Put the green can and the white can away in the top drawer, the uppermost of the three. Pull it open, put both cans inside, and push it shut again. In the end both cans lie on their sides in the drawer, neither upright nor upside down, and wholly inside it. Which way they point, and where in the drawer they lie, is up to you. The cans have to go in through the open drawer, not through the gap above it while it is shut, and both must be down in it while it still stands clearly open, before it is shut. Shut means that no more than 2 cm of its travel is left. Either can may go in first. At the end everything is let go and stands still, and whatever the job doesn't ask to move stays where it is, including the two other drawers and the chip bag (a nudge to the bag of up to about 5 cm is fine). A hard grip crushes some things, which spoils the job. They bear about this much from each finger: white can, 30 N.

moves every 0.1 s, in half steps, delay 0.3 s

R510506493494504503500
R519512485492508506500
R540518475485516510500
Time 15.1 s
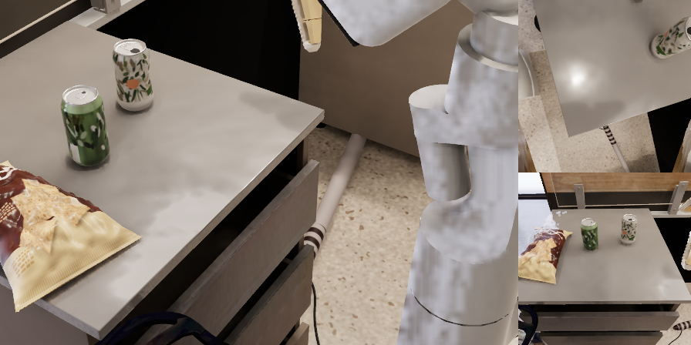C539 R505652528464593495567522429161e600617476

R553524465479522513500
R540516480487514507500
R539516479487514507500
R544524468482520513500
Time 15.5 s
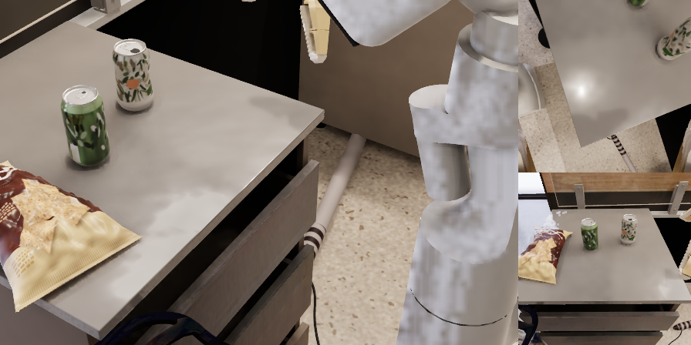C539 R509655523457590489560519422161e605617471

R543518478486516509500
R543518475486516509500
R547526468479520513500
R543518478486516509500
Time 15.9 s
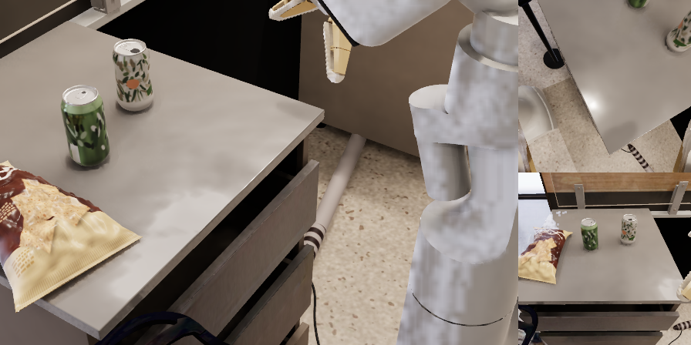C539 R517659518449585484549513414161e613616461

R543520478486516509500
R547526465479520513500
R543520478486516509500
R532528478486516509500
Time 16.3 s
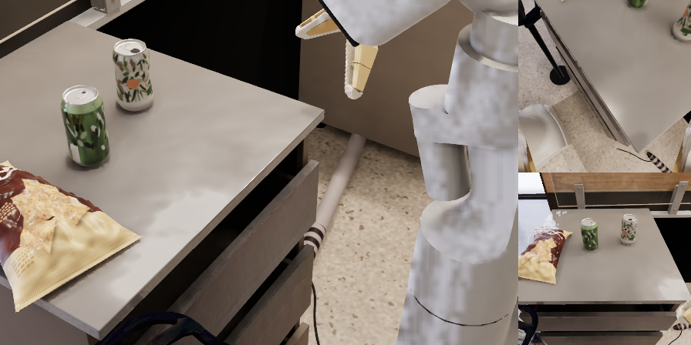C539 R524663512441578480538505408161e619616450

R529542467479522513500
R526534475487516507500
R512538478489512506500
R498552470483516512500
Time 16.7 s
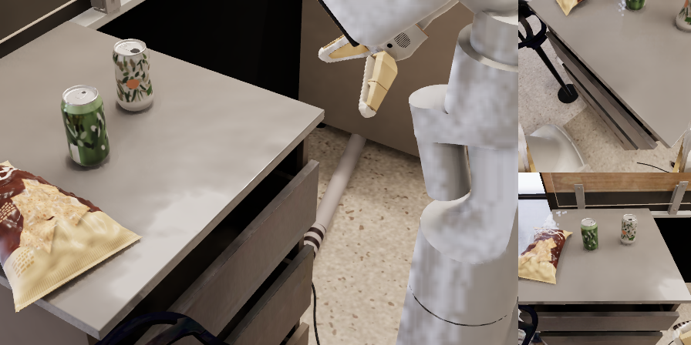C539 R531669506431569478526495404161e623616440

R502556472483516509500
R494554475486514506500
R481560477487512507500
R479564475486512509500
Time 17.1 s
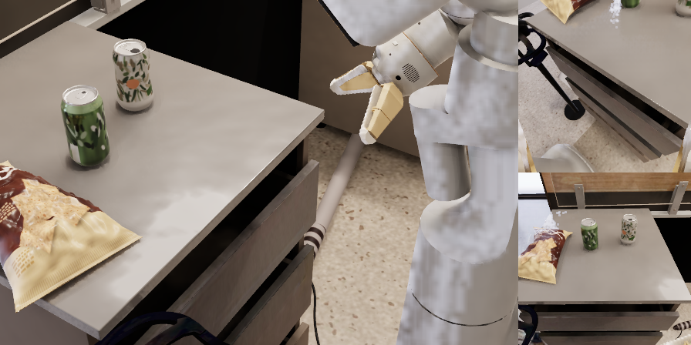C539 R532678500424561478516485402161e624616434

R488546483490508505500
R485548483492508503500
R474556481489510506500
R475568477486510506500
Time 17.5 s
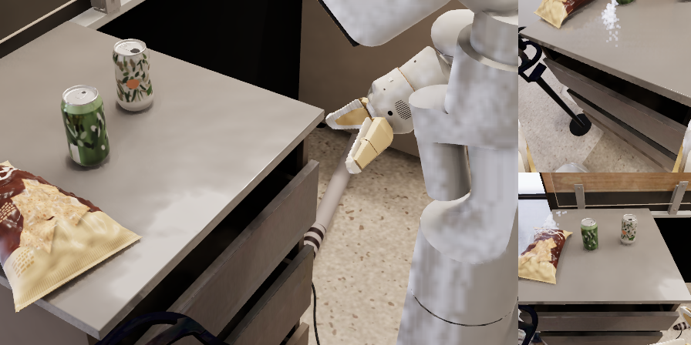C539 R529689496418554480508477403161e623616433

R484548485490508505500
R480548492490506502500
R466556498492506503500
R463564495490506505500
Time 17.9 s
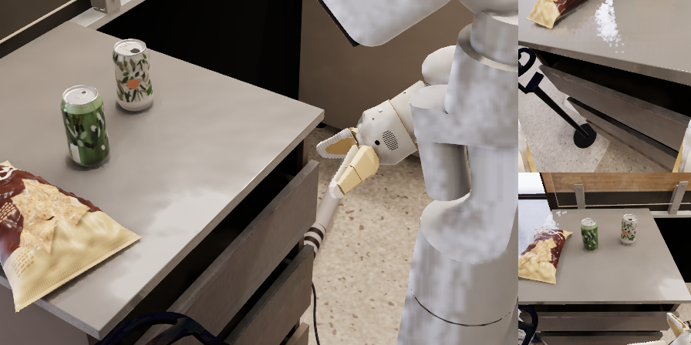C539 R523699492414549482503470405161e621616437

R461556510493504502500
R457548522
R457534522
R462526519
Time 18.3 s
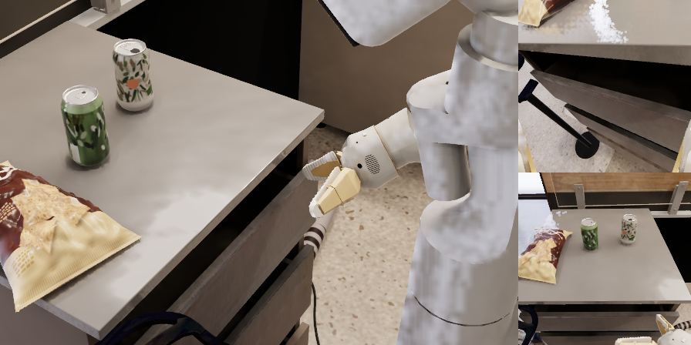C539 R516710492412545484500466406161e618616447

R468520519
R472516515
R478514512
R483510509
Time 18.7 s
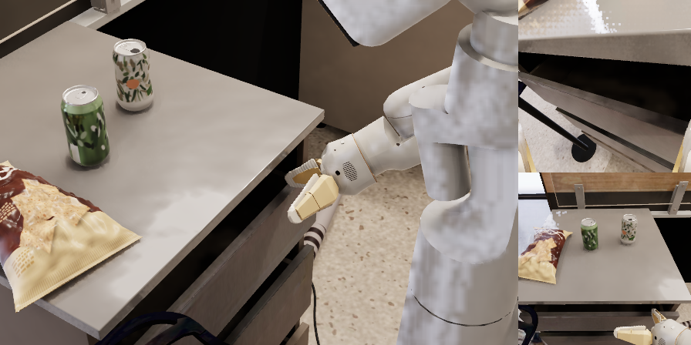C539 R509716497412545484499465406161e615618460

R486508506
R486506506
R487506505
R490506505
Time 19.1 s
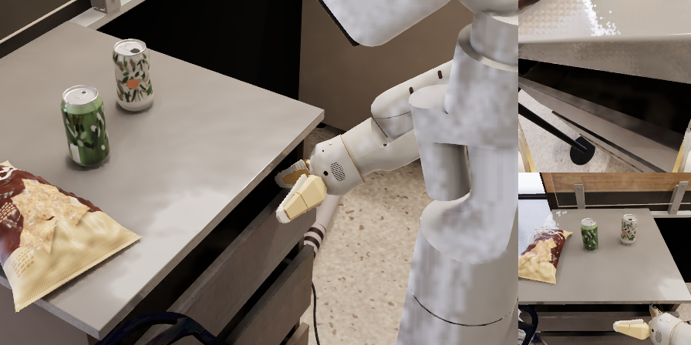C539 R505718499412545484499465406161e613620467

R490506505
R489504506
R492504506
R495504506
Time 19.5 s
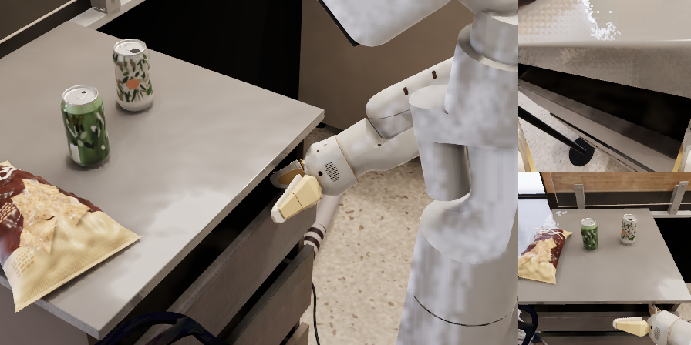C539 R503719500412545484499465406161e612621469

R497504503
hold
hold
hold
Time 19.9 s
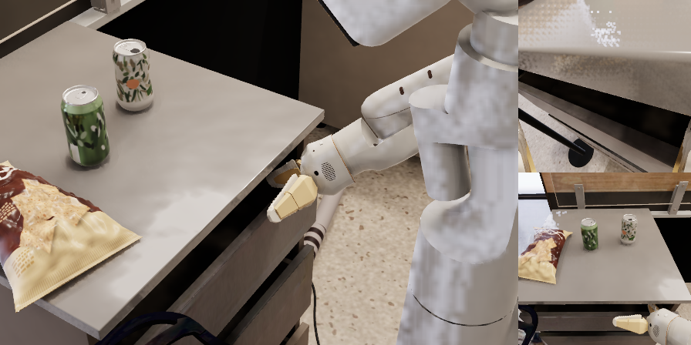C539 R501720501412545484499465406161e611621471

R500506500
R500508500
R500510500
R500508503
R501508501
R501510501
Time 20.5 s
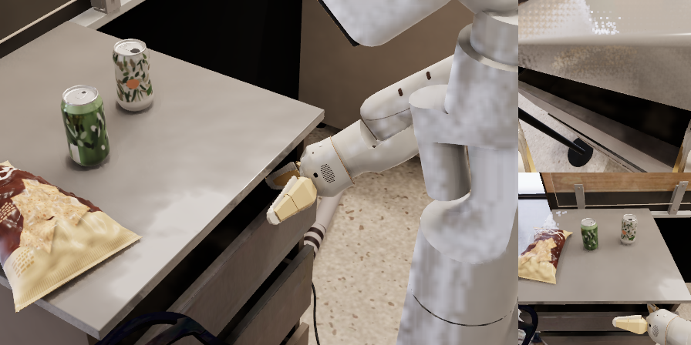C539 R501721501412545483500465406161e611622472

R501510501
R501508501
R500508500
R501510501
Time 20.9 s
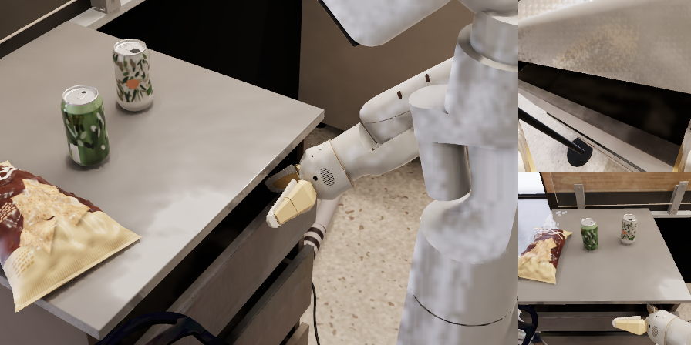C539 R501723501412545483500465406161e611622474

R503514500
R500500500500500500500
R500500500
hold
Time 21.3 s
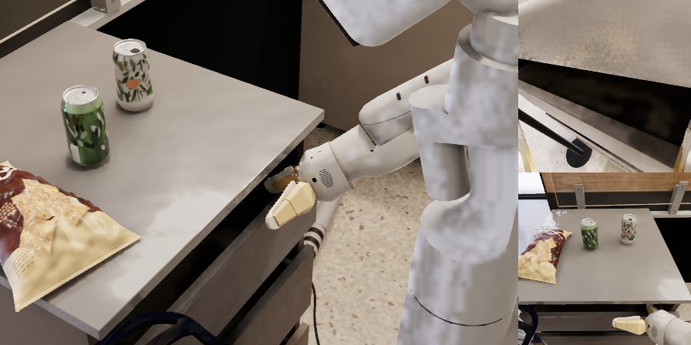C539 R500724501412545484500466406161e611623475

hold
R508502494497500497500
R515504490497500494500
R522506485495500490500
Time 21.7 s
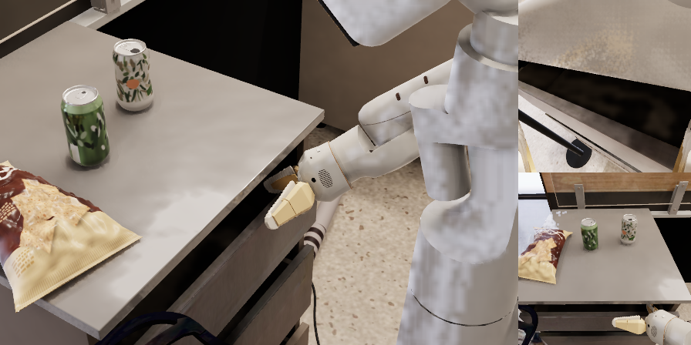C539 R500724501412545484500465406161e611623475

R526508484493500487500
R532512481490500485500
R538514478487500479500
R539516476487500476500
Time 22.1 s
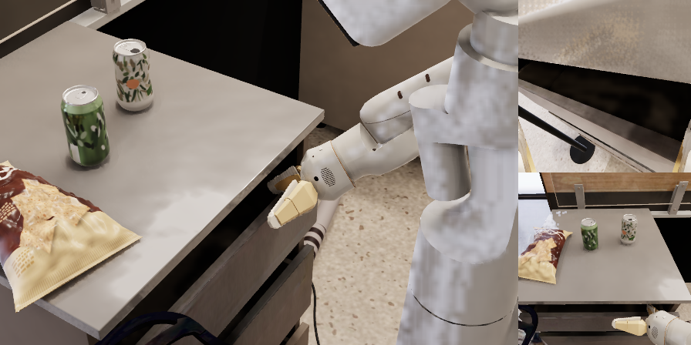C539 R502723500414548483498463407161e611621472

R540516475487500476500
R543518472485500475500
R546520472484498474500
R553522467482498472500
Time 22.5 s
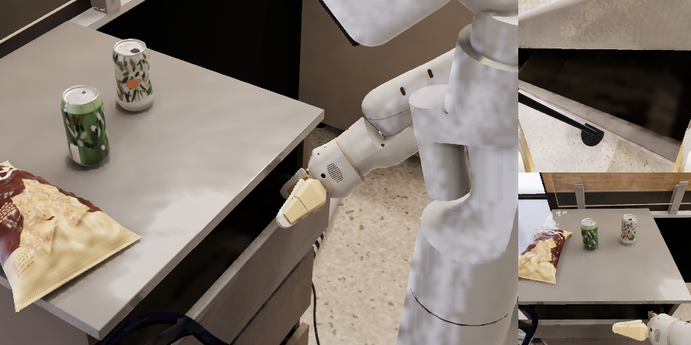C539 R507723497420556478492455411161e610618467

R560522463481498471500
R563520460481498468500
R563518460482500469500
R563512460485500475500
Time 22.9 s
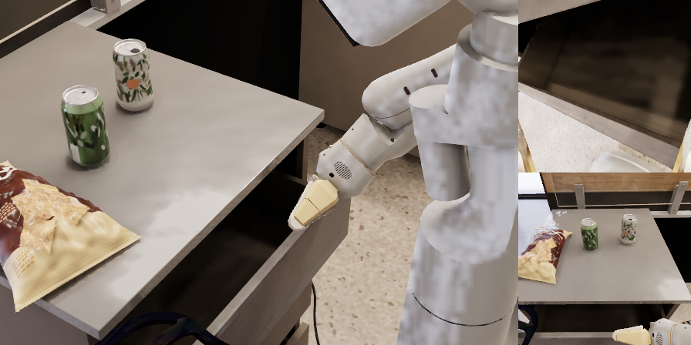C539 R515725491431567471484447417161e611616463

R565508460488498481500
R557506466491498486500
R551506469494500489500
R546506472494502492500
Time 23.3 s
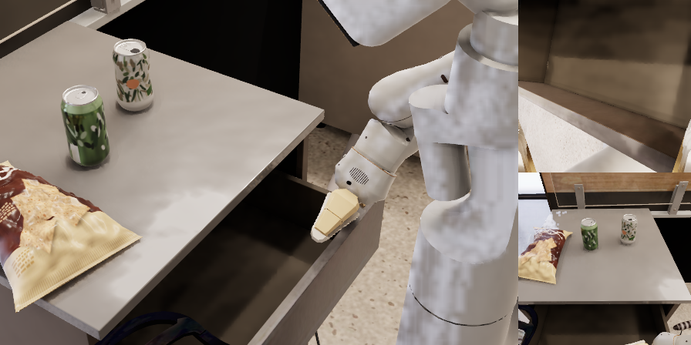C539 R528727483446575462473441424161e614616459

R540504475496500493500
R535504481497500494500
R528502485497500494500
R519502488
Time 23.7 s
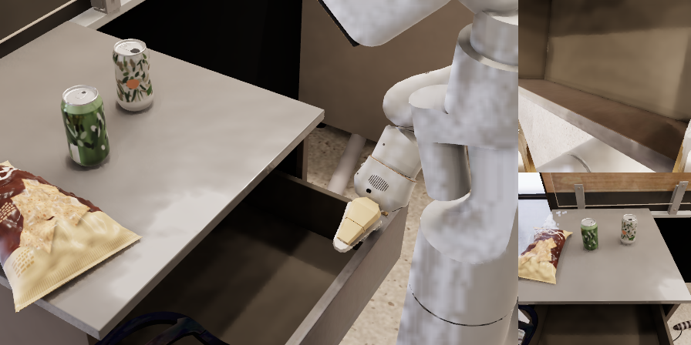C539 R537728477451577458469440426161e617616454

R518502490
R517502491
R517502491497500497500
R515502490
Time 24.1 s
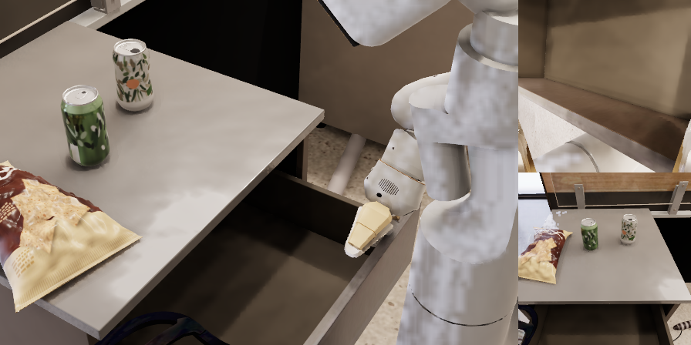C539 R541728475453577457468440427161e619616451

R515504490
R517504491498502496500
R517504491
R511502494
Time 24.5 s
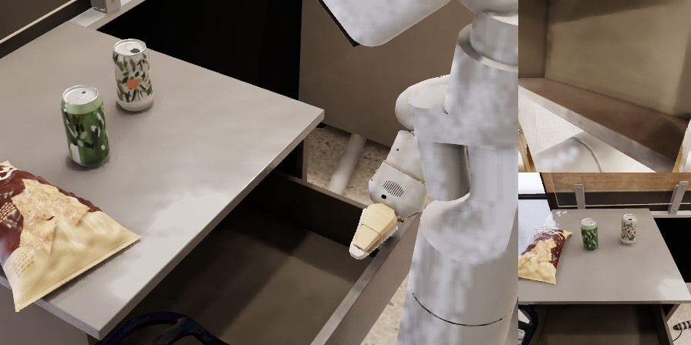C539 R543728474453577456467439427161e620616449

R508502497
R506502497
R506502497
R506502497
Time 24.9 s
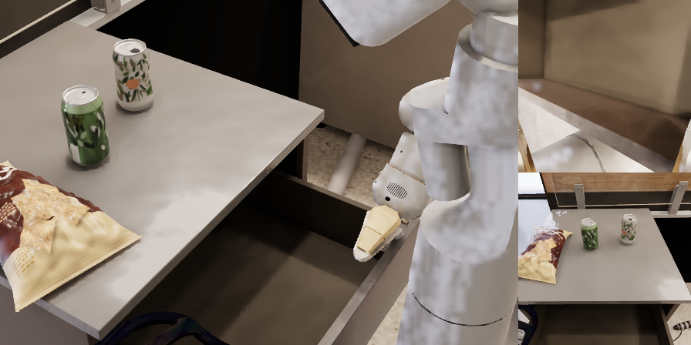C539 R544728473454577456466439428161e620616448

R506502497
R506502497
R504500498
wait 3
R499482501
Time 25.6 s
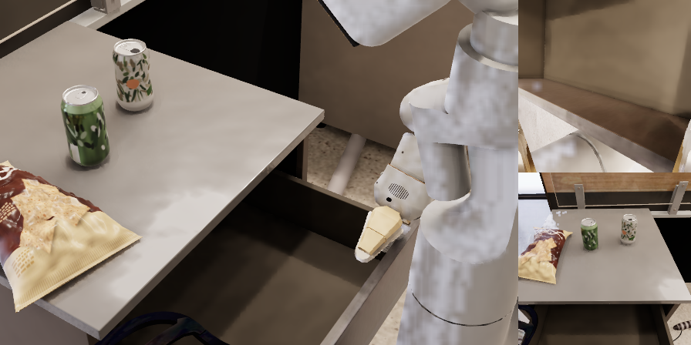C539 R545729472455578456466439428161e621616447

R496462504
R486430517506496511500
R481404526512494519500
R478396535518494528494
R479396540519492535494
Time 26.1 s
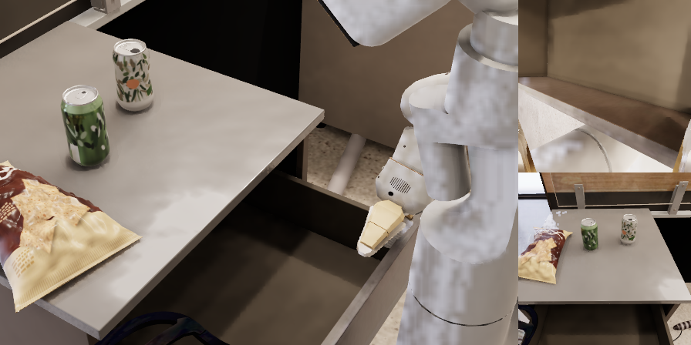C539 R545724472455577455466439428161e622617444

R477400542519492535493
R474402545519492535500
R463410556519490535494
R452420568519490532500
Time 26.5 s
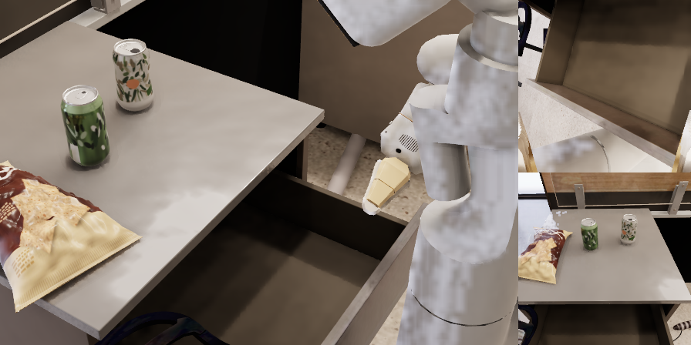C539 R542704479443572461483443420155e628618436

R448446564515492525495
R449466559511494521500
R449474557508494518500
R464484538506498511500
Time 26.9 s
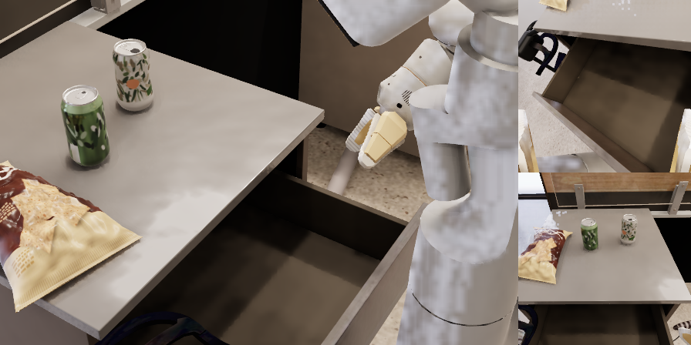C539 R535687490430562465501453412148e629619438

R463492539505498510500
R453490552507496513500
R445492558507496513500
R463494539505498510500
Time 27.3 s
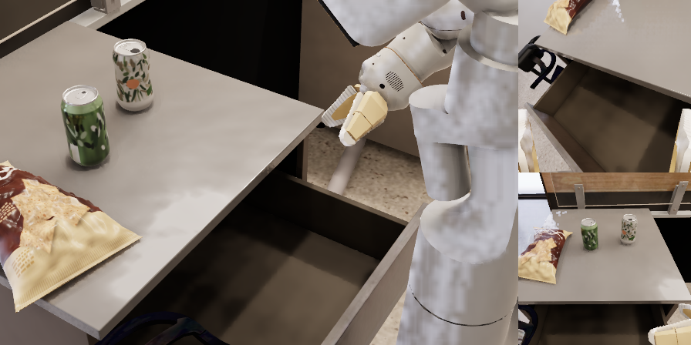C539 R527683500425556467509458410146e624617447

R463496539505496510495
R453492552507496513495
R444494560507496513500
R462496541503498508500
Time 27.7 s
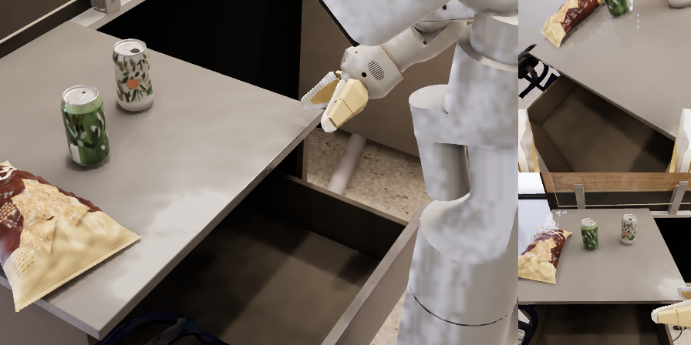C539 R520681509421552467514463408145e619617456

R462498541503498508500
R453494552507496513500
R445496558507496513500
R462498541503498508500
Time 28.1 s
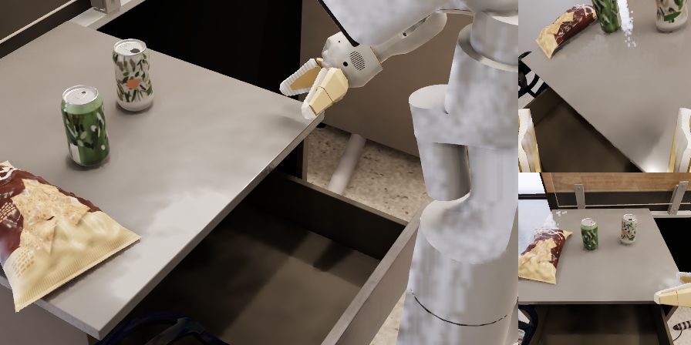C539 R512680518418547467519468407142e612617465

R462498541503498508495
R453494552507496513495
R446498557507496513500
R463500539504498507500
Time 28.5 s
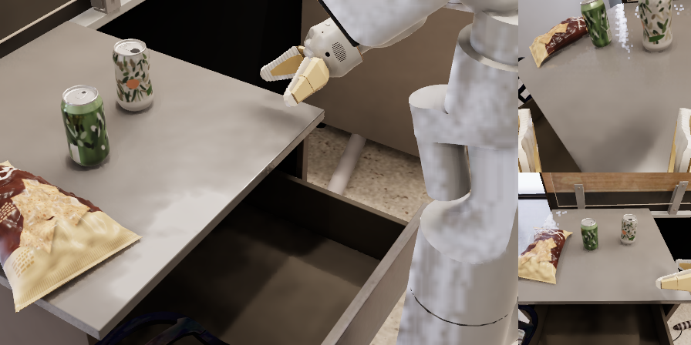C539 R504679527415542467524474406141e604617474

R463498539504498507500
R453494549507496513500
R445498555506496514500
R462502541503498508500
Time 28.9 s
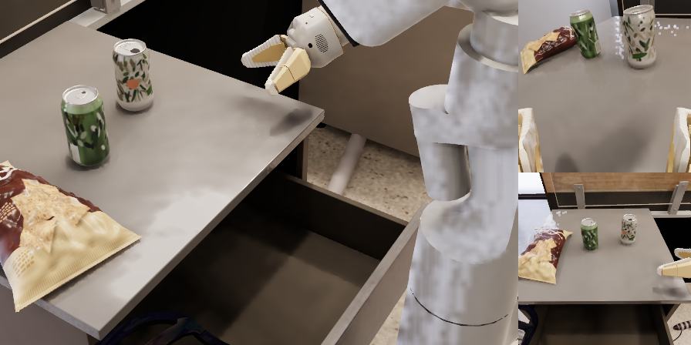C539 R496678536413537467527480406137e597620482

R457502534504496507494
R443498537507496513494
R432502540508496515500
R454504525506498508500
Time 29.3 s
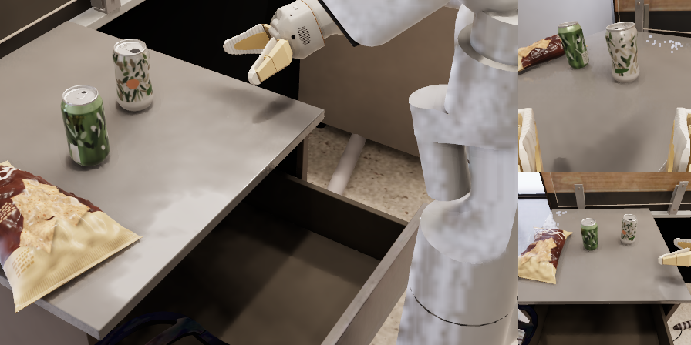C539 R488677545411532466531486406136e590623491

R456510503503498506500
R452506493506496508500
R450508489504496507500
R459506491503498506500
